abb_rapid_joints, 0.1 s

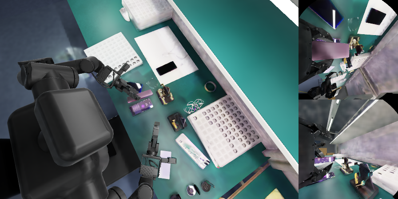R joints 38 -26 0 -125 -102 36 13, 295 -44 188, 60 80 0, 0 0 -100, 92. L joints 43 37 21 -137 87 51 7, 275 163 124, 52 -63 -58, -12 -72 68, 74. Camera 204 -114 926, 15 27 -95, 89 -46 1
T_ROB_R: MoveAbsJ [37.6,-26.1,0.2,-124.9,-102.3,36.1,13.0], vmax, fine, tool0;
T_ROB_R: g_MoveTo 92.0;
T_ROB_L: MoveAbsJ [43.5,37.2,20.7,-137.5,87.2,50.6,6.6], vmax, fine, tool0;
T_ROB_L: g_MoveTo 74.5;

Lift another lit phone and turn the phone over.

T_ROB_R: g_MoveTo 91.5;
T_ROB_L: MoveAbsJ [40.0,33.6,15.1,-134.2,91.7,49.3,3.0], vmax, fine, tool0;
T_ROB_L: g_MoveTo 59.6;
